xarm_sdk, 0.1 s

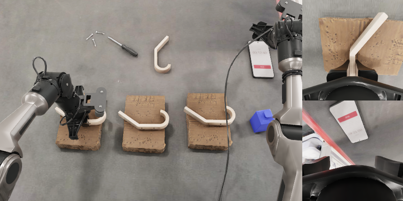R 610 -398 164, 53 -23 -82, 42 91 2, 85. L 363 189 63, -2 -14 -99, 100 2 -2, 9. Camera 15 -15 868, 47 0 -88, 1 -100 0
right.set_servo_cartesian([609.9, -398.2, 164.2, 178.7, 35.1, 154.7])
right.set_gripper_position(845)
left.set_servo_cartesian([363.0, 188.7, 63.4, -178.8, 7.8, 91.4])
left.set_gripper_position(92)

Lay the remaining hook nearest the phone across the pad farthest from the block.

right.set_servo_cartesian([609.9, -398.3, 164.2, 178.8, 35.0, 154.7])
right.set_gripper_position(850)
left.set_servo_cartesian([359.6, 184.2, 55.0, -178.6, 9.9, 89.9])
left.set_gripper_position(0)
